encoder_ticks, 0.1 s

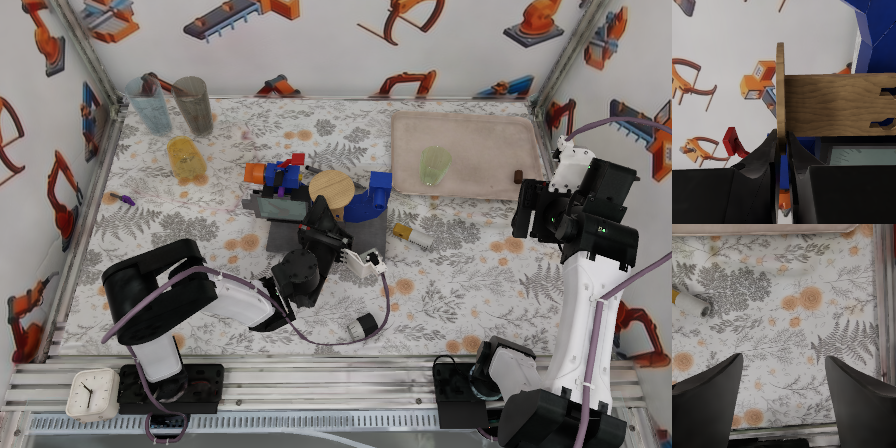R joints -22 55 60 -52 -12 -13, 241 -375 232, 70 -6 -71, -8 -100 1, 67. L joints -65 100 33 70 -42 93, 300 14 195, 93 -37 2, 2 0 -100, 5. Camera -172 7 954, 49 -2 -87, -1 -100 2
1798,2670,2736,1457,1911,1902,67,1314,3185,2424,2841,1576,3111,5

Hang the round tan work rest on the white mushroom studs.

1798,2670,2736,1457,1911,1902,66,1323,3187,2428,2840,1589,3109,0
